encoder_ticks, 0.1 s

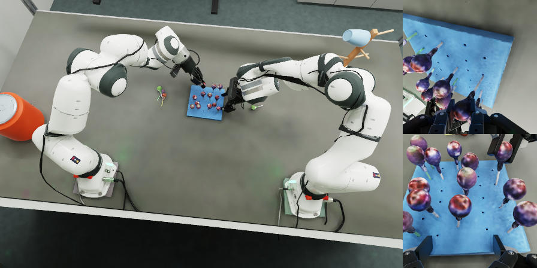R joints -3 42 45 -121 86 175 -142, 432 -81 21, 5 67 -74, 100 -7 1, 84. L joints -29 45 -2 -89 -56 116 -92, 497 28 83, -40 -63 -66, 88 -7 -46, 25. Camera -200 -5 1206, 34 2 -94, 9 -100 2
2018,2526,2566,667,3027,4034,434,84,1717,2561,2031,1041,1416,3371,1000,25

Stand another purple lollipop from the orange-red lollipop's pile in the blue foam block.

2022,2554,2556,676,3030,4039,412,85,1716,2567,2028,1046,1415,3378,1012,0
